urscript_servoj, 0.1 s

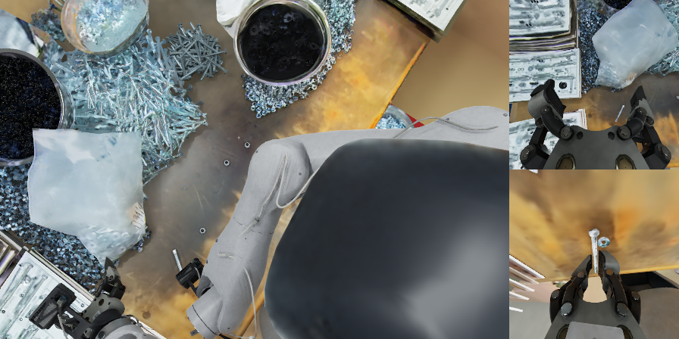R joints -19 -110 -30 -65 116 54 -38, 210 160 15, -1 2 -100, -28 -96 -2, 11. L joints 88 -84 -94 -126 78 -7 -64, 462 255 256, 81 -9 -58, -12 -99 -1, 121. Camera 202 30 1071, 11 -18 -98, -86 -51 0
servoj([-0.3294, -1.9194, -0.5302, -1.1385, 2.0297, 0.9464, -0.6621]) # right
rq_move(232) # right
servoj([1.5389, -1.4712, -1.6448, -2.1983, 1.3679, -0.1142, -1.1162]) # left
rq_move(0) # left

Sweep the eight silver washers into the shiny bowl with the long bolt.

servoj([-0.2889, -1.8311, -0.5536, -1.2919, 2.0778, 0.9154, -0.7347]) # right
rq_move(244) # right
